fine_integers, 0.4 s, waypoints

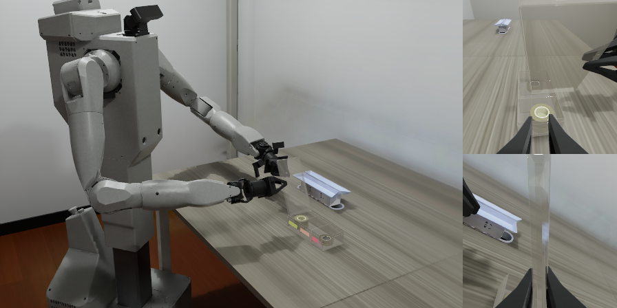R 671 18 183, 66 75 -5, 67 -55 51, 11. L 649 147 169, 69 -71 -14, -72 -70 2, 15. Camera 1060 -1587 901, -33 88 -34, 94 35 0
67064,1848,18299,-16434,-13582,-19982,1141,64920,14738,16946,18858,-7803,16302,1479

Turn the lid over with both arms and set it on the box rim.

70052,418,17549,-14855,-17528,-21170,0,65148,14301,16069,20464,-8390,14964,1632
